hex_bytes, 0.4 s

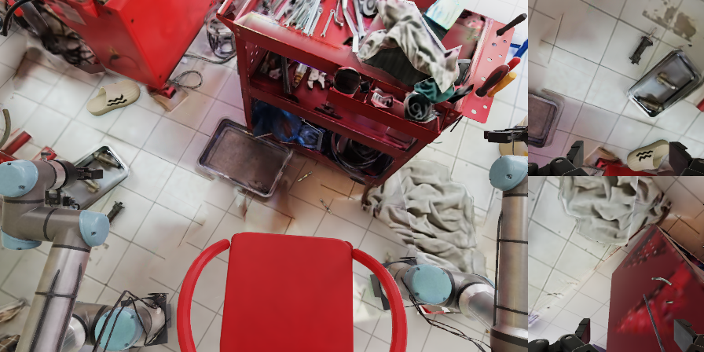R 669 829 410, -7 87 48, -99 1 -16, 87. L -545 927 324, -7 93 37, -100 -8 2, 88. Camera 1454, 0 95 32, 100 0 0

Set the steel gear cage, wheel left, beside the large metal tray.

8008008008008008000078AE935E3A8449639EC000
